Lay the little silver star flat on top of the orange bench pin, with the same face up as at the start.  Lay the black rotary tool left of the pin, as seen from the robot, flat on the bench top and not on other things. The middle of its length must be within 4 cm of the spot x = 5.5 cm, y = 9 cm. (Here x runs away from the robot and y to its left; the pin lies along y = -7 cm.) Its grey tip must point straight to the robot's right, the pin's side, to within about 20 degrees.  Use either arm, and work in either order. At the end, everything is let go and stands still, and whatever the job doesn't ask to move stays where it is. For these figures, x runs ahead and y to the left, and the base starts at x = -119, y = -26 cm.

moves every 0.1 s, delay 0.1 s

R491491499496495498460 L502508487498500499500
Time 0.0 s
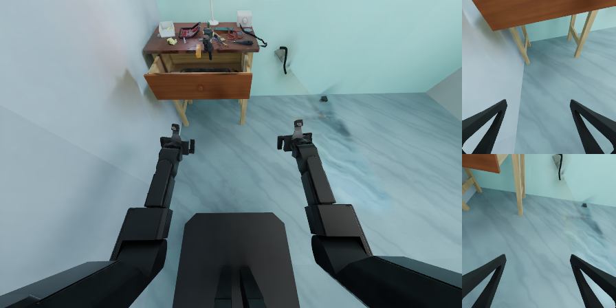C560 R574631351506555583599485502099e583607234 L439635347489556582599517501099e434608229

R482480498493491495460 L503515474497499499500
R484470502498491495460 L503518470496499499500
R484463506500490495460 L504520468495500498500
R481466503496489494475 L506516470497500497500
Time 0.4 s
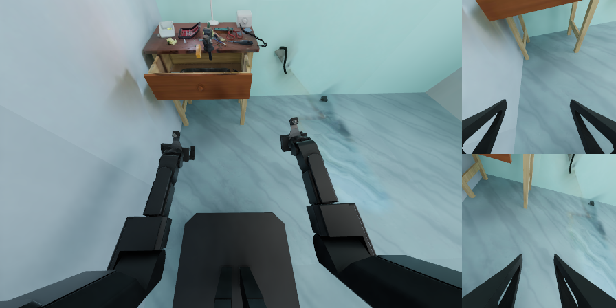C560 R568628348500565576597481516032e585606236 L439641338490560579599517500099e434608223

R483468504498490495491 L506514473497499497500
R482467505499490496500 L506518470496499497500
R482469501496489494500 L507517469497499497500
R483470503498490495500 L506515472497499497500
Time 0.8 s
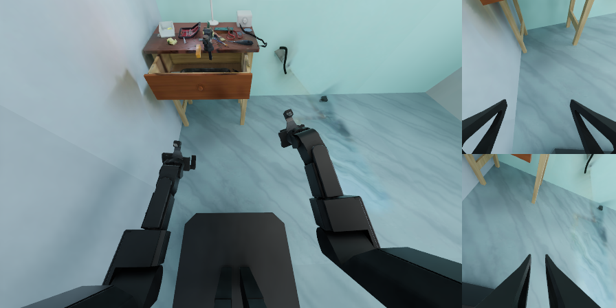C560 R560620347494573568592477532022e588604242 L441646328491563577599515499099e434608214

R482468504498490496500 L506517470496498497500
R481469501495489495500 L506516470497498497500
R484470503498491495500 L507515472497499497500
R484469504499491495500 L506518469496499497500
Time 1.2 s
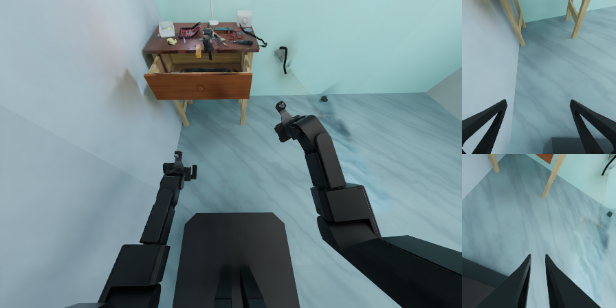C560 R553610347490578561586475545022e589602250 L442653316492568573599513499099e436607206

R481472499495489495500 L506516470497499497500
R484473502497491496500 L506515472496498497500
R484470504498491495500 L506517470496498497500
R479473499495489495500e525469537 L506516469497498497500
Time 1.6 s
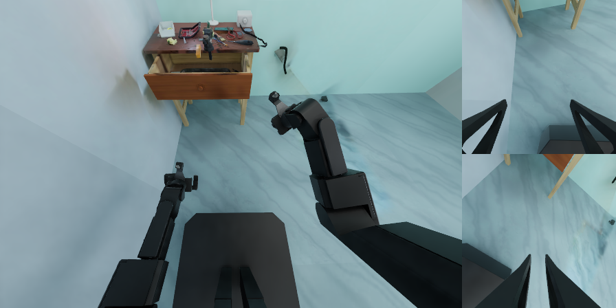C560 R547604345488584552578476557022e590597259 L444658308493571570599512498099e436606199

R480473502498490496500e540457540 L505516470496498497500
R492474502498489490500 L505517469495498497500
R486475497494489493500 L506517470496499497500
R487477500498490491500e526437543 L506517471496499497500
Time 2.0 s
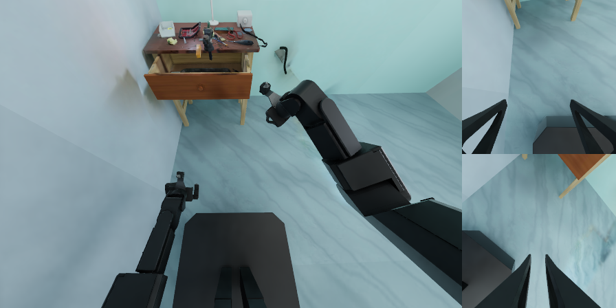C560 R537594344484590540567481572022e602578277 L445664297494574567600510498099e437603191

R486476500498489492500e515439538 L506519467495498497500
R481479495493488493500 L507520466496498497500
R488479501497491493500 L506519468495498497500
R489477504497492494500 L505522466494498497500
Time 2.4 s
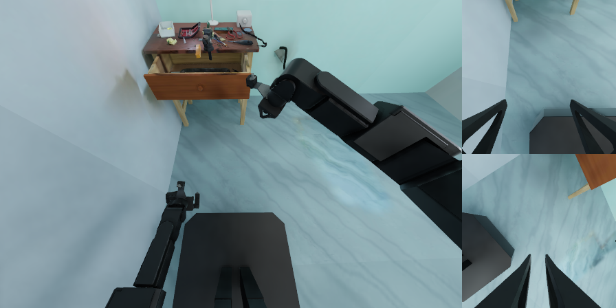C560 R530584343485593533553479582022e607555292 L447670286495577563600507499099e438601185

R486482498492491494500e492443527 L506521466495498497500
R490481504496493493500e491448524 L506520468495498497500
R489476507497493493500 L507521465494498497500
R481481500492490494500 L506520465495499498500
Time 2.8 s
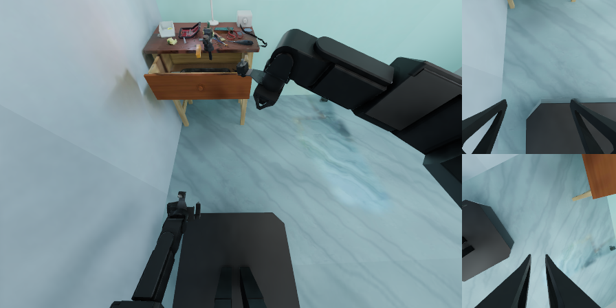C560 R525577341488597520542487590022e603536301 L448676276496580560600505499099e439599181

R480484502496491495500 L506518468495499498500
R482478506497493495500 L507520464494498497500
R484482501493492495500e476454513 L507519467496498497500
R484480505497492494500e474454512 L507519467495498497500
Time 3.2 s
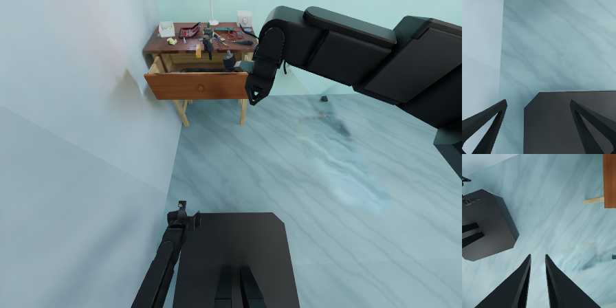C560 R517570339492599508527495596022e596523306 L449682266498582557600504499099e440597177

R491485507500496496500 L505514476495498498500
R493492504498498497500 L505510482497499498500
R492495500496497497500e484477504 L506509484
R489492502498496498500e482471503 L505510480497498499500
